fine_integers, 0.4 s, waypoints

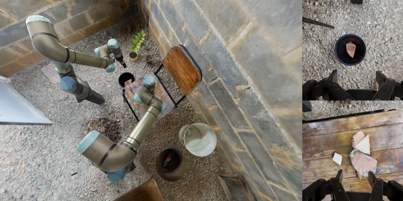R 523 -2 549, 0 0 -100, 18 98 0, 60. L 464 429 419, -3 -7 -100, -9 99 -7, 86. Camera 387 -241 1620, 10 16 -98, 84 -54 -1
52319,-243,54885,-2884,-31281,9,6032,46378,42867,41906,1388,-31030,1096,8612

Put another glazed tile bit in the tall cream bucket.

46291,3985,49161,176,-30065,3611,6076,46369,42865,41901,1408,-31026,1087,8662
